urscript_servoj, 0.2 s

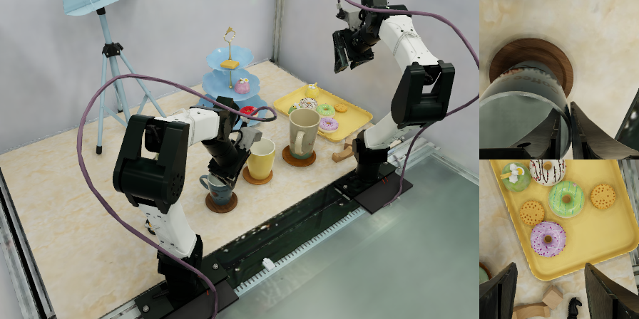R joints -31 54 66 -57 -12 -12, 228 -406 244, 68 -18 -71, -25 -97 0, 52. L joints -54 79 53 -42 11 18, 147 70 82, 5 -42 -91, -96 -27 7, 7. Camera -439 467 797, 61 -44 -66, -59 -81 0
servoj([-0.5374, 0.9449, 1.1485, -0.9976, -0.2019, -0.2008]) # right
rq_move(107) # right
servoj([-0.9407, 1.3741, 0.9180, -0.7375, 0.1998, 0.3066]) # left
rq_move(234) # left

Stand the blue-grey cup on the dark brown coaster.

servoj([-0.9407, 1.3741, 0.9176, -0.7361, 0.1995, 0.3065]) # left
rq_move(170) # left
